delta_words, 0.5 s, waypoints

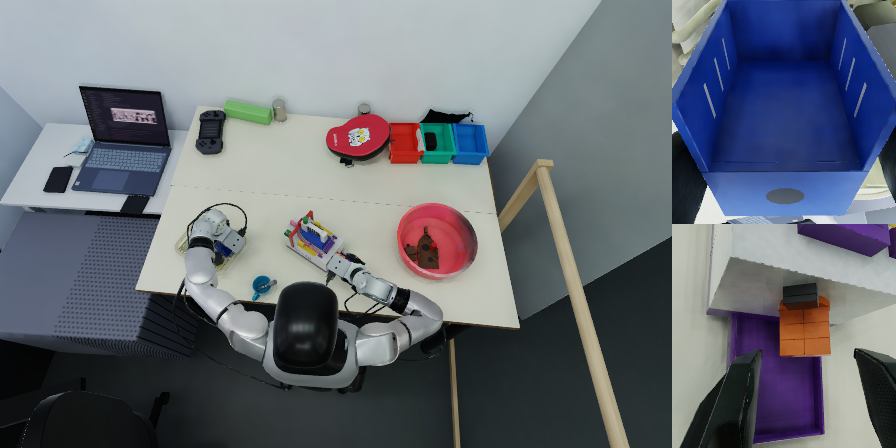R 43 1017 405, -36 67 65, 51 -44 74, 45. L -357 1014 479, -22 97 12, -49 0 -87, 73. Camera 1083, 2 88 47, 100 -2 0

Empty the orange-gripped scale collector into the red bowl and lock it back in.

R left 9 down 20 away 18 tipaway 1 cw 1 tipright 1 close 30 L right 10 up 49 near 3 tipaway 0 open 1
